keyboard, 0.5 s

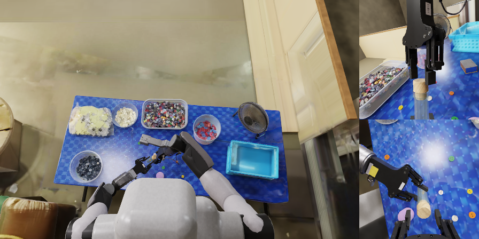R -108 1260 257, -45 89 -5, 30 20 93, 42. L -150 1335 250, 72 29 63, 58 25 -78, 25. Camera 1419, 1 94 34, 100 -1 0

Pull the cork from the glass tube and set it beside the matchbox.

R> a6 f10 s1 x1 L> x25
